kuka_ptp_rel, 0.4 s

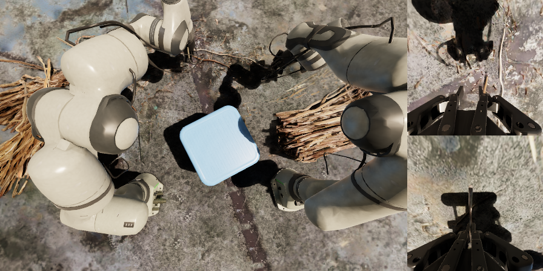R joints 16 35 -16 -110 48 140 61, 631 -316 41, 7 34 -94, -99 12 -3, 5. L joints -10 42 -13 -89 5 134 -100, 675 120 88, 6 -9 -99, 97 -22 7, 36. Camera 196 76 861, 8 -1 -100, -3 -100 1

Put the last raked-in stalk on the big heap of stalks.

R: GRIP(0.0)
L: PTP_REL {A1 -9.01, A2 12.05, A3 3.00, A4 20.77, A5 -0.26, A6 -8.00, A7 -11.86}
L: GRIP(36.1)
